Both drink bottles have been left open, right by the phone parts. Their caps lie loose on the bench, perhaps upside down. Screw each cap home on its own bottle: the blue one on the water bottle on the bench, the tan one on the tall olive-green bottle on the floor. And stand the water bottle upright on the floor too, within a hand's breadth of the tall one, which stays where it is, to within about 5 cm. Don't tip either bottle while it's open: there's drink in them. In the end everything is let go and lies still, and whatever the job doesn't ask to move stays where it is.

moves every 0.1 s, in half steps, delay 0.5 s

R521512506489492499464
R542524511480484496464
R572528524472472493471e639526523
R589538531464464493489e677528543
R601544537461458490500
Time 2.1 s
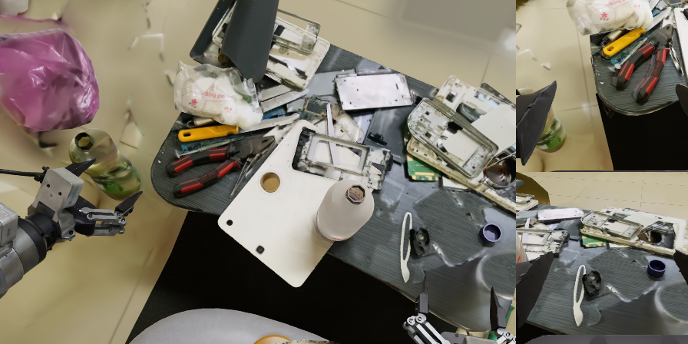C572 R572700276516527595599500483093e545647121 L446704317547558566583496445093e392649179

R600548540463458489500
R589546539470464491500
R576546538473470494500
R554538528478478497500
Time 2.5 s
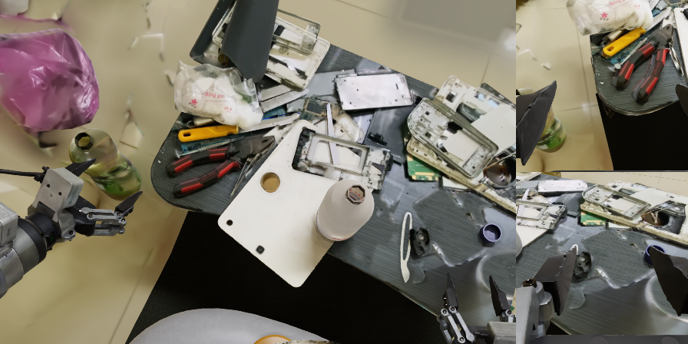C572 R581708278501543590600500499058e563650125 L446704317547558566583496445093e392649179

R539528521485486499500e579462564
R516516509494494500500e543472532
R509506501
hold
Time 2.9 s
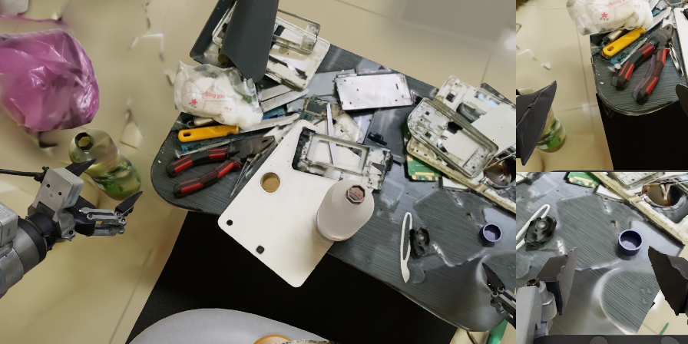C572 R597717286480564574596498528057e598651141 L446704317547558566583496445093e392649179

hold
hold
hold
R494518515
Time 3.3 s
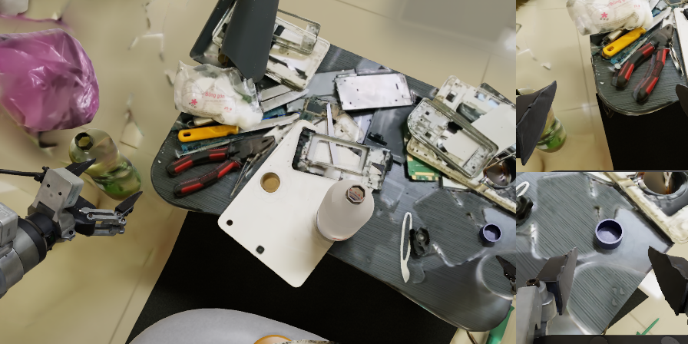C572 R603721289474571566593500536057e612645152 L446704317547558566583496445093e392649179

R490538527
R486546534498498501500
R488544538e517524545
R491536535e513522538
R490532527
R493524522
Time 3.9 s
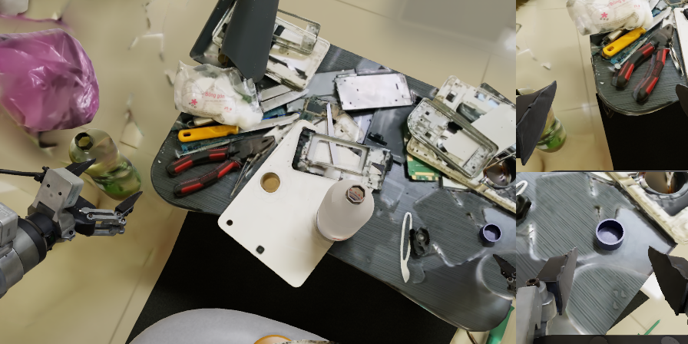C572 R602724291474570566593500536057e613646154 L446704317547558566583496445093e392649179

R494518515
R498508507
R500506500
R501506497
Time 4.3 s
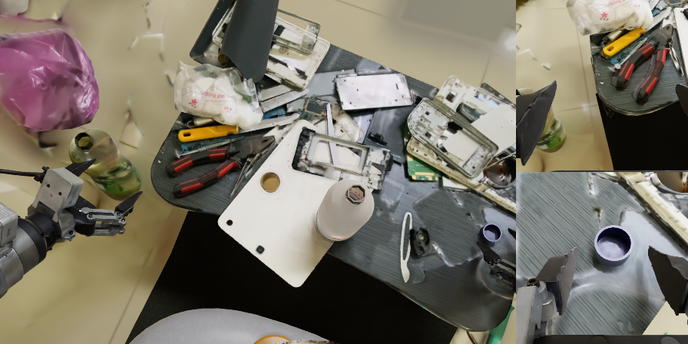C572 R600732298474571565593501537057e616651161 L446704317547558566583496445093e392649179

R501506497
R501506497
R501506497
R501506497
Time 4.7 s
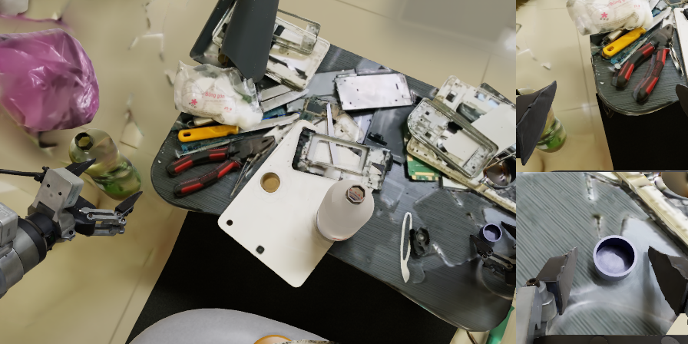C572 R598734300473570566593500537057e615654164 L446704317547558566583496445093e392649179

R501506497
R501506497
R501506497
R501506496
R501506496e504492501
R501506496
R501506496
R501506496
R501506496
R501508491
R501510485
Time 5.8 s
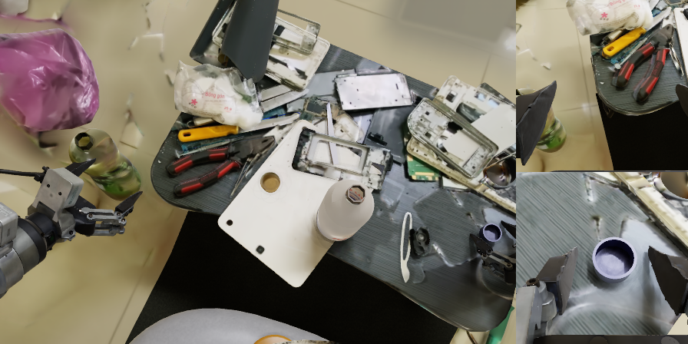C572 R598734301474570566593500537057e616654164 L446704317547558566583496445093e392649179

R501510485
R501510489
R501510491
R501510491
R501510491
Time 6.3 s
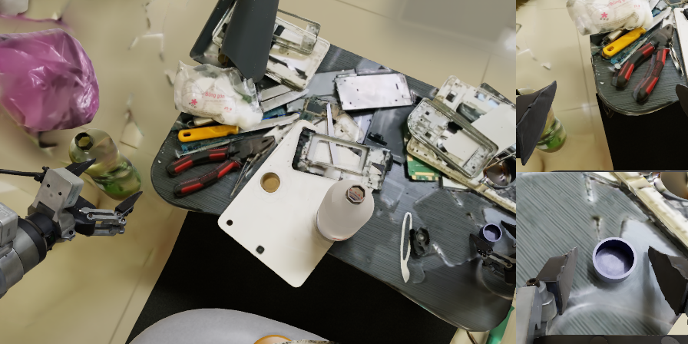C572 R598734301474570566593500537057e616654164 L446704317547558566583496445093e392649179

R501510491
R501510491
R501510491
R501510491
R501510491
R501510491
R501510491
R501510491
R501510491
R501510491
R501510491497500499460
R501510491497500499460
R503510490497500499464
R506510492496502499482
R506510492496502499482
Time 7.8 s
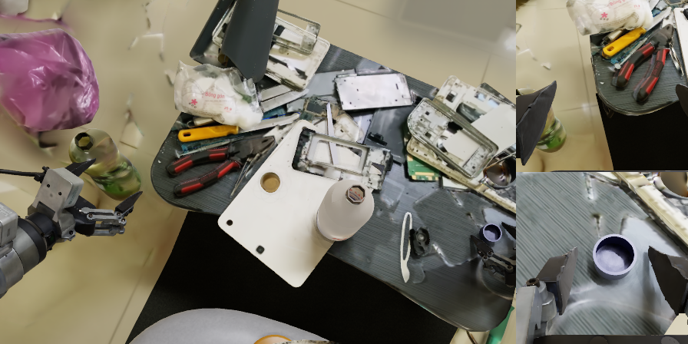C572 R599734300474570566593500537057e616653164 L446704317547558566583496445093e392649179

R504510492497500499482
R504510492
R504510492
R504510492
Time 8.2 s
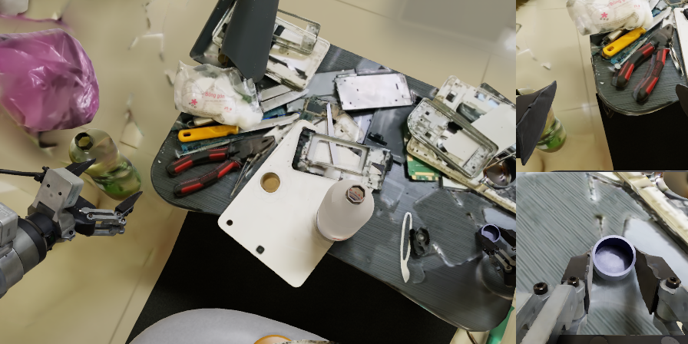C572 R598734300473570566593500537031e616653163 L446704317547558566583496445093e392649179

R504510492
R504510492
R504510492
R504510492
R504510492
R504510492
R504510492
R504510492
R504510492
R504510492
R504484492497504505490 L516492503499512503468
R504458492498506511490 L530486507498524507468
R493416504501510527490 L542472511499538509475
R484386514503516541490 L550468511496546508491e404458615
R457392529503516546490e503490497 L548464511497546505500e407448624
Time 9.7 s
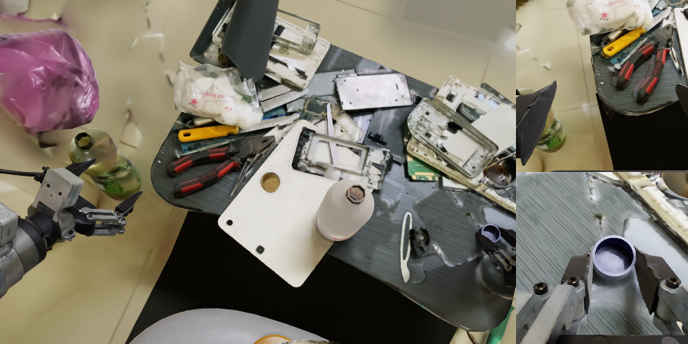C572 R598734300473570566593500537031e616653163 L446704317547558566583496445093e391649180

R430408543502516548490e504506513 L544468506496544506500
R415424550499512547490 L542468505495538504500
R408428552500512549490 L543462509497536499500
R405432555500510551490e489550535 L548462511496534495500e464452611
